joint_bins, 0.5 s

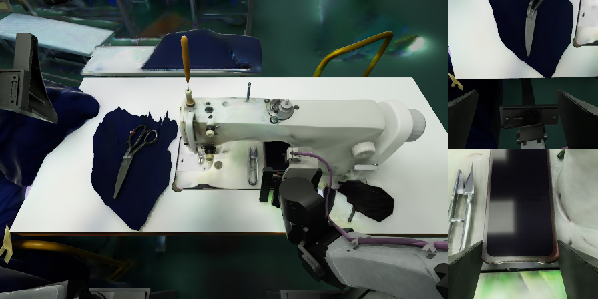R joints 31 84 8 48 30 15, 287 -164 19, 91 -2 -42, -3 -100 0, 78. L joints 12 86 109 -88 6 10, 272 295 298, 43 -2 -90, 0 -100 2, 87. Camera 52 -19 558, 52 1 -86, 1 -100 -1

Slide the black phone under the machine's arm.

128 128 128 128 128 128 107 128 128 128 128 128 128 255
